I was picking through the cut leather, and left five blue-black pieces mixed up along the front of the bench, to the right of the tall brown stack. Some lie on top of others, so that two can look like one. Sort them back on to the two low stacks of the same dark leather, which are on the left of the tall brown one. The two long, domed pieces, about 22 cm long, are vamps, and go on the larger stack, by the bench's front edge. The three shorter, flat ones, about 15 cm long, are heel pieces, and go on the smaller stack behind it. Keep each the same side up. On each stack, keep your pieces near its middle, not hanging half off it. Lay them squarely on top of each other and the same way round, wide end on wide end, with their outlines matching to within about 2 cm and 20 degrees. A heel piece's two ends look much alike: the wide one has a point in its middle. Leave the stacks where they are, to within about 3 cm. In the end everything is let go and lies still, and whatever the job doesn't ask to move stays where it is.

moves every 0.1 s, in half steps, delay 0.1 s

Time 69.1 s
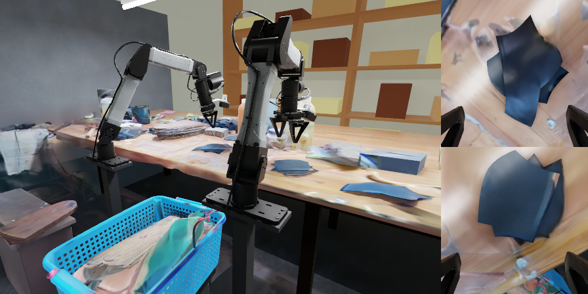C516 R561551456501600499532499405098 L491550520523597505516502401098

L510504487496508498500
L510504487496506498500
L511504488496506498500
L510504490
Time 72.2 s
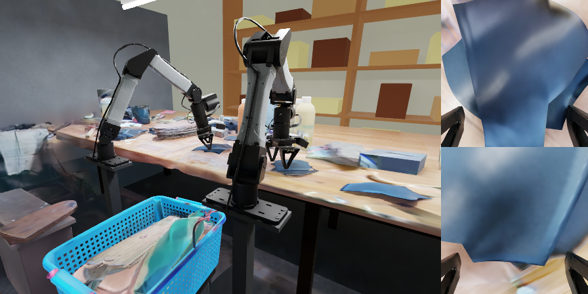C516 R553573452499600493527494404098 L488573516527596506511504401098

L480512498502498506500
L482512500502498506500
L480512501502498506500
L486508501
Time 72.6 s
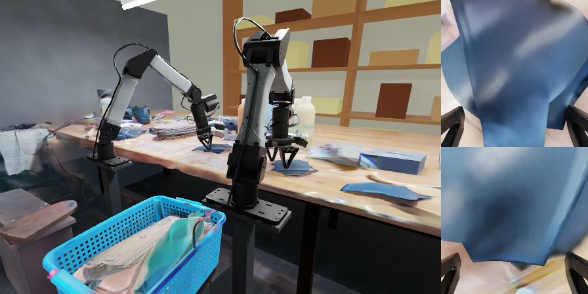C516 R554573452501600493528493404098 L486574516525597507511504401098

L491502502
L497498503
L498496501
L498496501
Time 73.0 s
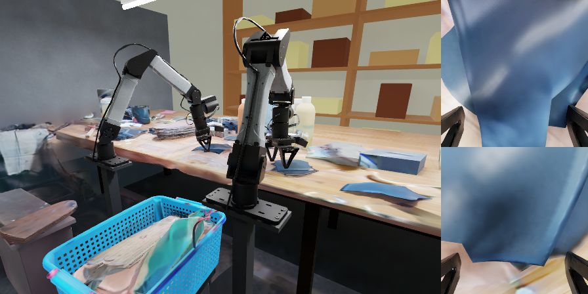C516 R553573452501600493528493404098 L485575516524597507511504401098

L498496501
L498496501
L498496501
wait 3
R489504486500498503500
R479510471499496506500
R485516481503496503500
R495510504512496498500
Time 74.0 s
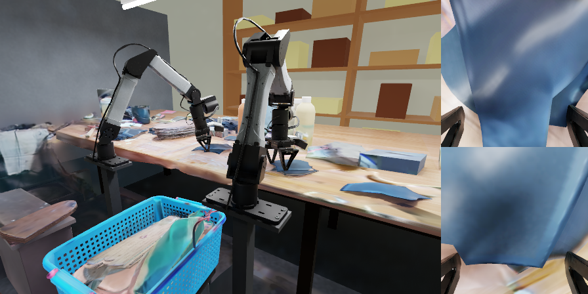C516 R552576449500600490528491405098 L485575516524597508511505401098

R504500520516496497500
R499500508510496500500
R494500499506496501500
R492498496
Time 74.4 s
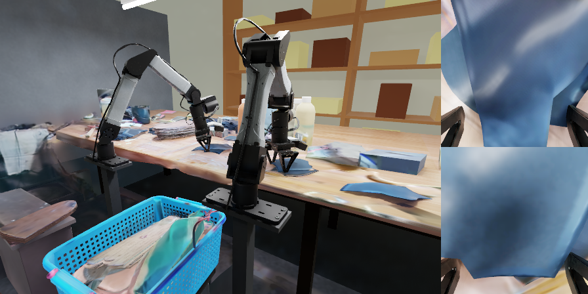C516 R554577453503600497528496404098 L485575516524597508511505401098

R492498494
R492498494
R493498495
R493498495
R493500495
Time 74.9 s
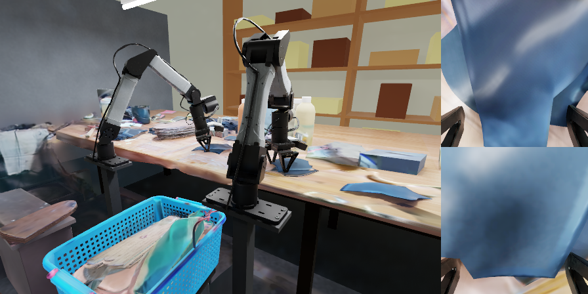C516 R554577453503600498529497404098 L485575516524597508511505401098

R493500495
R493500495
R496500495
R497500497
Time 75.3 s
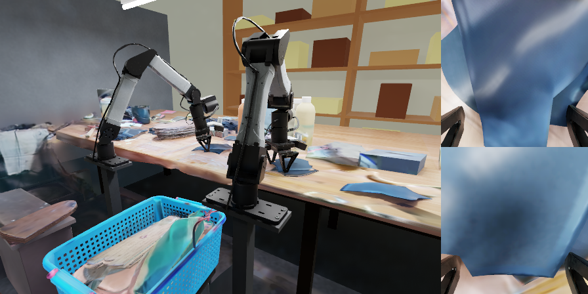C516 R553577452503600498530497405098 L485575516524597508511505401098

hold
hold
R497500500500500503460 L501500502500500500460
R498500501501500502460 L501500502500500500460
R498500504501502502460 L501500502500500500460
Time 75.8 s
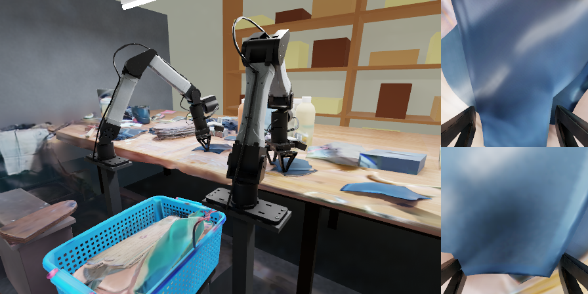C516 R553577452503600497530496405086 L485575516524597508511505401065

R500500503501502502460 L501500502500500500460
R500500503501500502460 L501500502500500500460
L501500502500500500460
R498496504504500499490 L501496502502500496490
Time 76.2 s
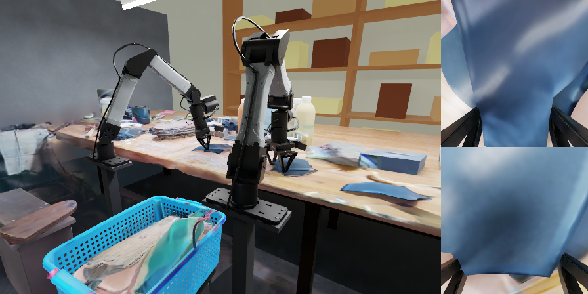C516 R553577452503600497530496405086 L485575516524597508511505401065

R498494504506500498490 L501494502502500493490
R498486501511502491490 L501486502503500485490
R500478503514500486490 L497482500502500480490
R501464502511500488490 L495470497499500486490
R507452502507502489490 L496464495496500493490
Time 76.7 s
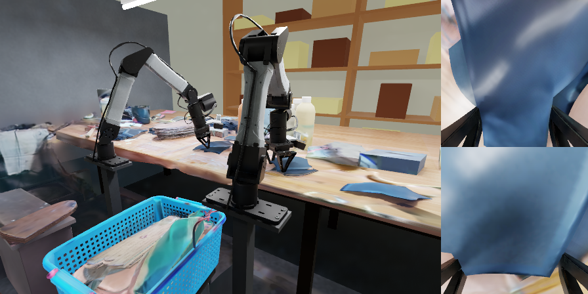C516 R552575452505600504531503405086 L486571516532594511512508401065

R511442501498502494490 L497454500496500501490
R512434505493502498490 L501446502495500507490
R519428520496502498490 L515436509499500506490
R523432525499502498490 L520438512501500504490
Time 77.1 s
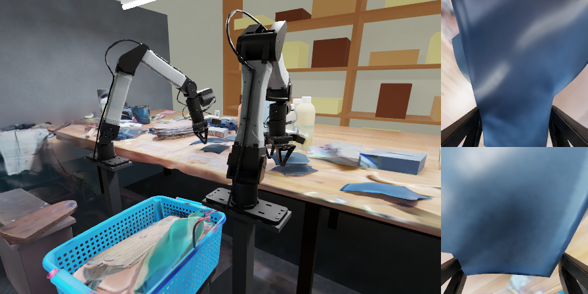C516 R550566450501600499531499405086 L483564515525596507511505401065

R522456521 L517464512
R521478516501502494490 L513488510
R519492510499502493490 L505506506
R519496508499502493490 L504508505
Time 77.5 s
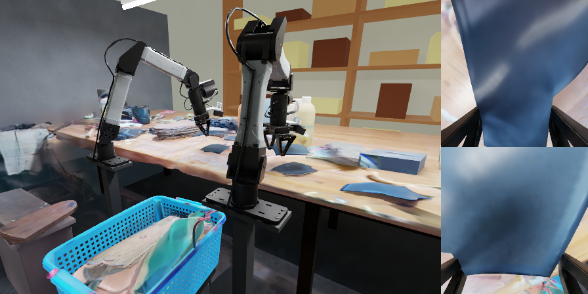C516 R550561452500600500531500405086 L485558516526596508511505401065

R519496508499502493490 L504508505
R521496506499502493490 L505508506
R519496505498502494490 L505510506
R517498502498500494490 L503512503
R513500497498500494490 L500512503
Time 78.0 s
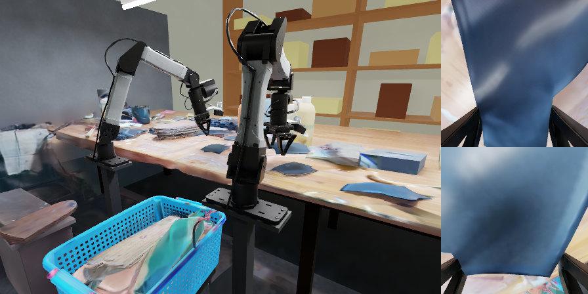C516 R551561453501600500531500405086 L485558516526596508511505401065

R507500496 L500508500
R505500496
hold
hold
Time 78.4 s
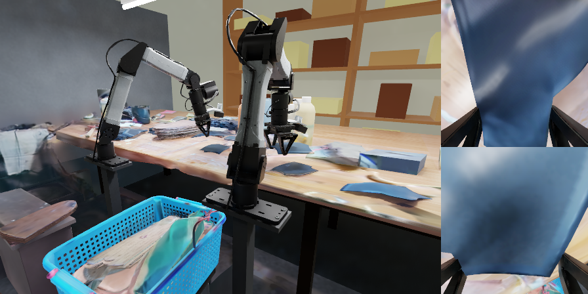C516 R553561453503600499531498405086 L485559516525597508511505401065

hold
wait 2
R488486505498496501490 L495480504500496500490
R479472509498492501490 L491460508500494500490
R446470532500480500490 L458444527502484499490
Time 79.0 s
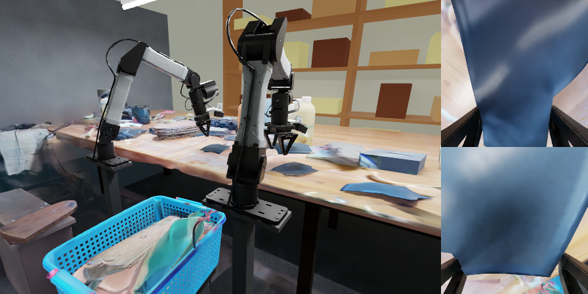C516 R552560452502600497531497405086 L484558516523597507511505401065

R416478552503468500490 L428434544502478496490
R380490562500454503490 L385440569503466495490
R369498567495448504490 L361454576503460495490
R369518564494444502490 L347478572502456499490
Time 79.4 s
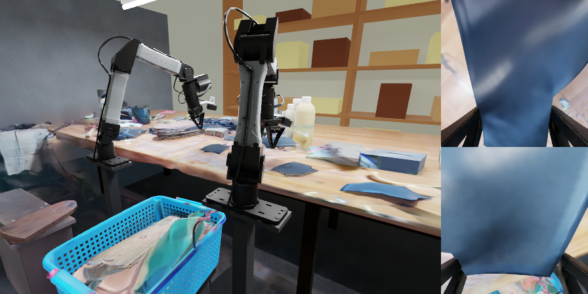C516 R533557462503600497555496416086 L467550528522597512530505405065

R375532562495444504490 L347492569501454502490
R400546546495454504490 L349494568501452502490
R424552537497462503490 L350492570503450500490
R452552524498472501490 L349492568503446500490
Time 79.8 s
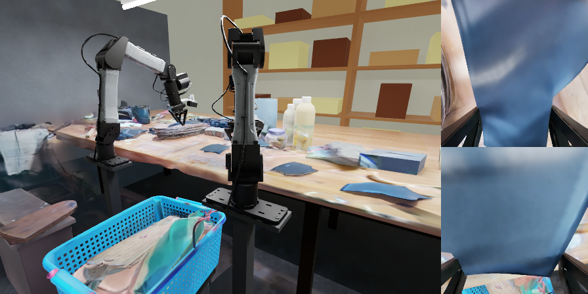C516 R520564468503600494572493431085 L446550540517597517552505415065

R466550515500478503490 L352492565503444500490
R478542508498484501490 L352494563503444500490
R482542494494488502490 L352494563502442499490
R483542486493490501490 L352494563502442499490
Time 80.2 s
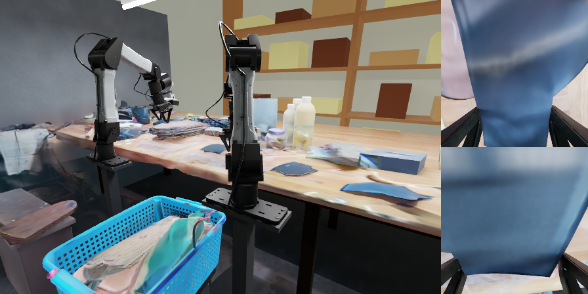C516 R517569472504600496577495436085 L421550553510597522577506436065

R484540484494492502490 L356494567501442502490
R484534484494494502490 L358496573501444502490
R486530486493494501490 L358500570498446501490
R486524486494496502490 L357500569498446501490
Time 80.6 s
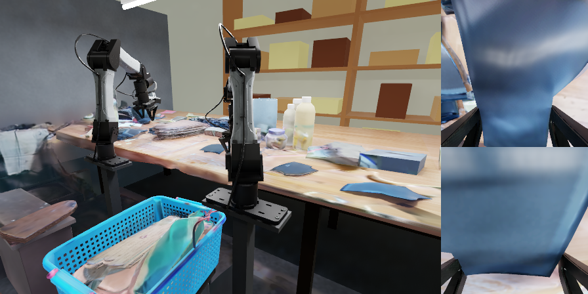C516 R517573472504600496577495437085 L394549567501597525594507467065

R486520486494496502490 L358498570498448501490
R486518486494496502490 L358504570498452501490
R486516486494496502490 L359510568500456500490
R486516486494496502490 L381530554500464500490
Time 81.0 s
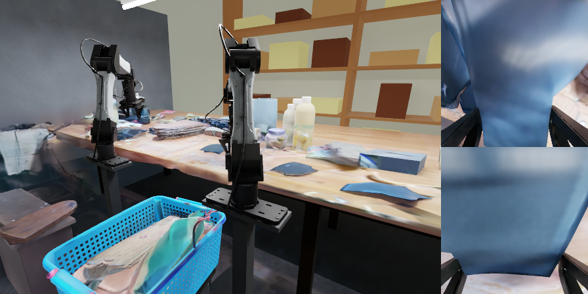C516 R517573472504600495578494437085 L373550579495597524599508489065

R488514489496496501490 L402544542499470498490
R491510492 L439554524497478500490
R495504497 L462556516500482500490
L481546505500488500490
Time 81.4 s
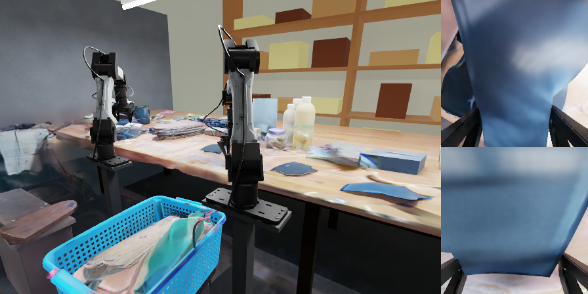C516 R516575470504600493579493439085 L361558586492597523600508501065

L489544493499492498490
L490546482494494499490
L493546479493494498490
L492538481493494498490
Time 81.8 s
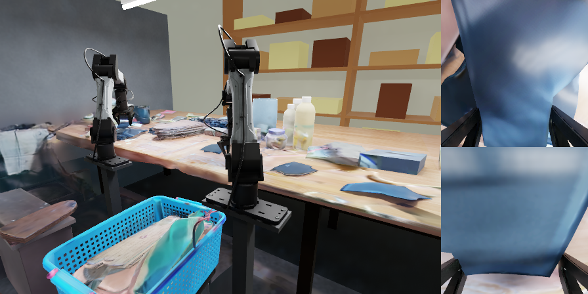C516 R515575470503600493579493439085 L360562587492596525600508503065

L492534481493494498490
L492528484494494499490
L492524484494494499490
L492522484494496499490
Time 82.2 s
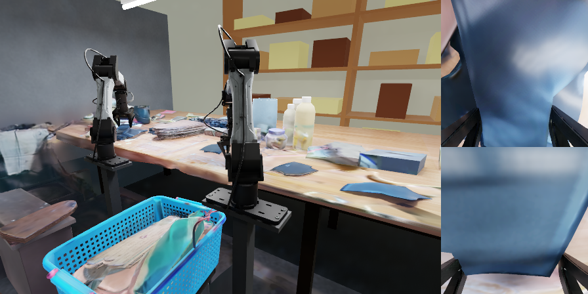C516 R515575470503600493579493439085 L360564587491597525600508504065

L493520482494496499490
L493520482494496499490
L493520482494496499490
L493514485496496498490
L494508492
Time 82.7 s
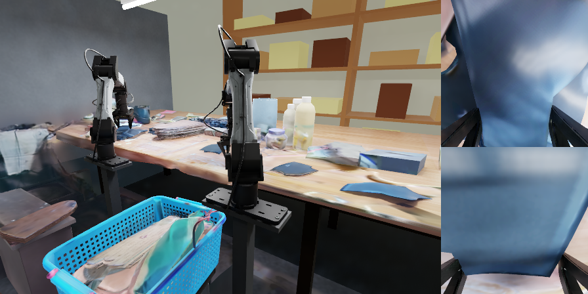C516 R515575470503600493579493439085 L360566586491597522600508504065

L497504497
hold
hold
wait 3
R500500500500500500514 L500500500500500500516
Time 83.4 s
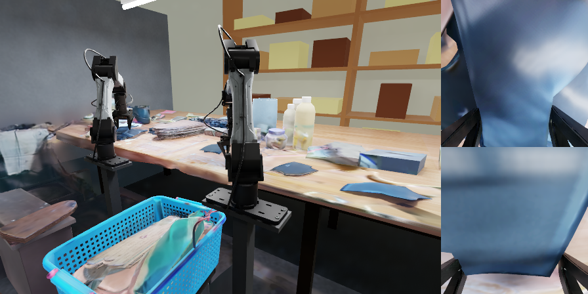C516 R515575470503600493579493439085 L359566585491597522600508505065

R500500500500500500514 L500500500500500500516
R500500500500500500512 L500500500500500500514
hold
hold
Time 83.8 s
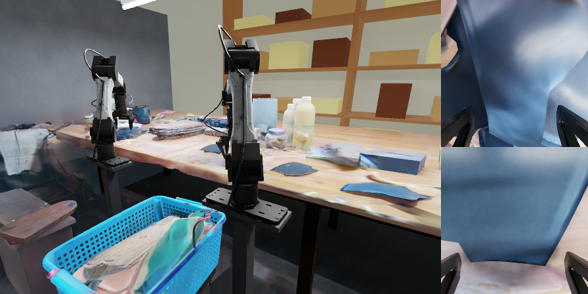C516 R515575470503600493579493439097 L359566585491597522600508505080

hold
R500496500503500500500 L500496500503500500500
R500492500506500501500 L500492500
R500480500508500501500 L502480499507500502500
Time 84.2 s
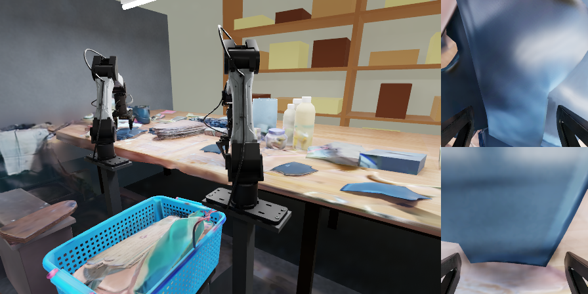C516 R515576470503600494579494439097 L359567585491597522600508505080

R501464502511500501500 L500464500511500504500
R499440506511500501500 L500442500510500502500
R499422508508500501500 L499410506510500502500
R516396510508500501500 L519386498510502502519
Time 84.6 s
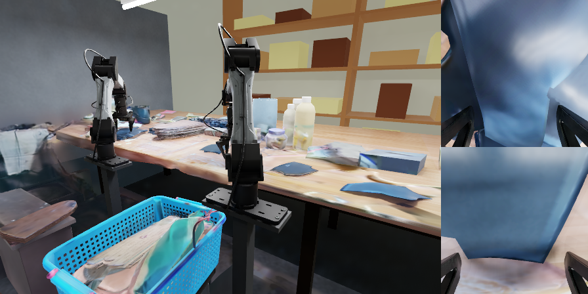C516 R515573467503600492579493439097 L360568582492598519600507505080

R531374521516500500500 L537368501515502503519
R579376518520502502500 L577384480515504503508
R627392509520504502500 L615408467515508503500
R662428496516504500500 L642440442508508501500
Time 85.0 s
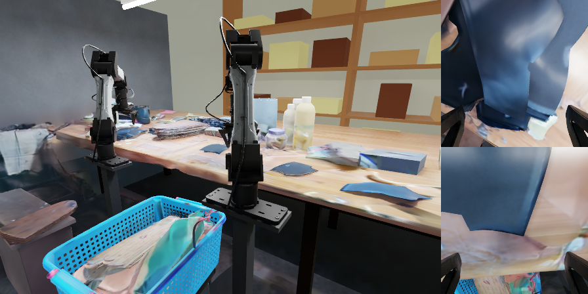C516 R528558467501600494577495436097 L373555577493598521600507502098

R667452489513500500500 L641462432503506500500
R665462486511494501500 L634470430502504499500
R665466486511492501500 L632468430502502499500
R658478487507492499500 L630468429502502499500
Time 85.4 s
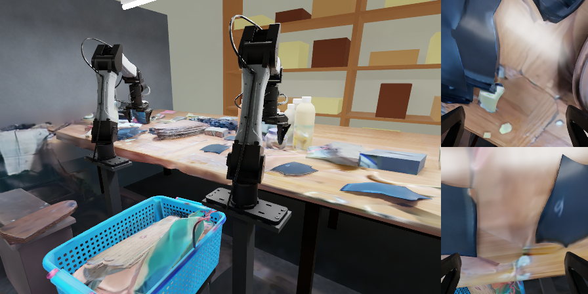C516 R556554463501600498574498433097 L396554565495598517600506495098

R647490483504492502500 L632468427502502499500
R615492488503492500500 L631472426499502498500
R593488493506492501500 L631472426499502498500
R552484501504492499500 L631474426500500497500
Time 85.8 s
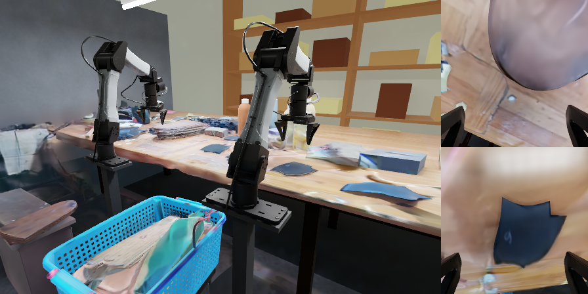C516 R573555461500600497575498434097 L417554555496599514599505490098

R528486503504494499500 L629472424499500496500
R514486504 L631472426499500496500
R513486503 L633470432501500494500
R514486504 L641474438499500493500
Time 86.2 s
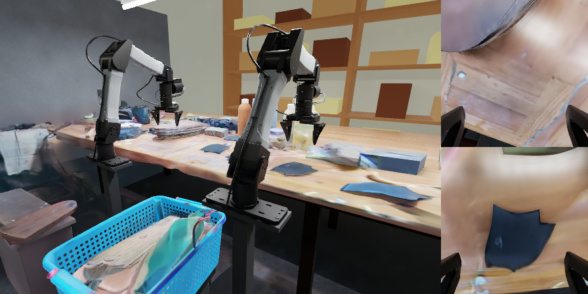C516 R575554461500600497577498436097 L439552541497599511599505484098

R514486504 L640484434496500495500
R513490503 L642488430495500494500
R507496499 L642486427494500492500
L643484426494498492500
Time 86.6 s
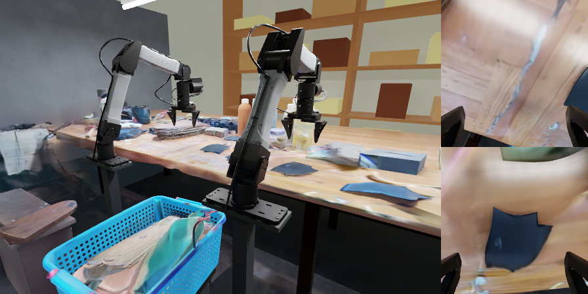C516 R576553461501600499577499436097 L462552530497600508598504480098

L645484424494498492500
L636486426494498492500
L628488428494498492500
L599490444495498494500
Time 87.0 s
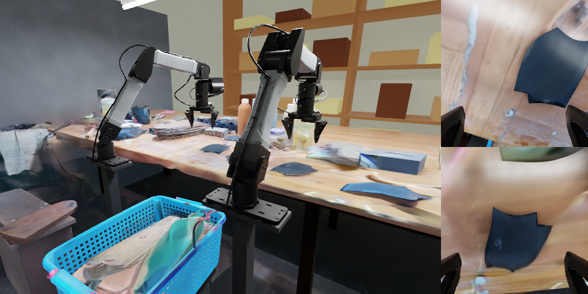C516 R576553461500600499577499436097 L484552519498600505597503478098

L575494456498498494500
L544492472
L524490482
L513486487
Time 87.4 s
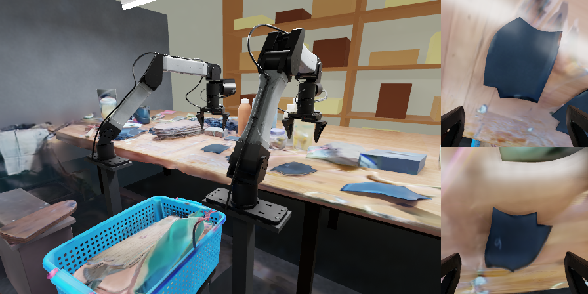C516 R576553461500600499577499436097 L492553515499600504598502479098

L508486488
L508488488
L508488488
L508490488
